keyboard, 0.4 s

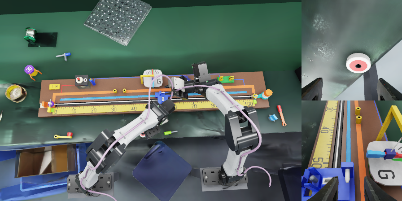R 78 972 323, -87 49 2, -3 -9 100, 27. L -29 1026 150, -23 97 -9, 51 4 -86, 56. Camera 1084, 0 96 27, 100 0 0

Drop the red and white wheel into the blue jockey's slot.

L> f1 w1 x1
